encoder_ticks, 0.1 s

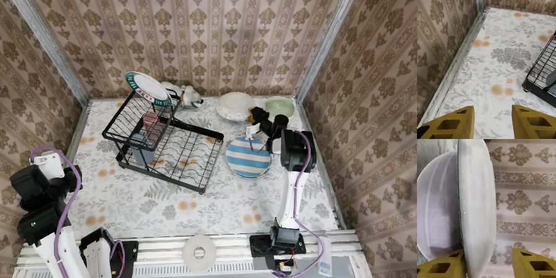R joints -8 132 67 60 -41 -96, 567 -273 93, 83 55 -7, 4 7 100, 35. L joints 32 34 54 -54 12 8, 197 385 270, 80 25 -55, 30 -95 0, 30. Camera -136 -34 924, 56 -3 -83, -4 -100 1
1960,3553,2815,2736,1580,958,35,2413,2430,2664,1433,2183,2138,30

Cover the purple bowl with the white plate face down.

1955,3537,2802,2677,1574,948,50,2413,2430,2664,1433,2183,2138,30
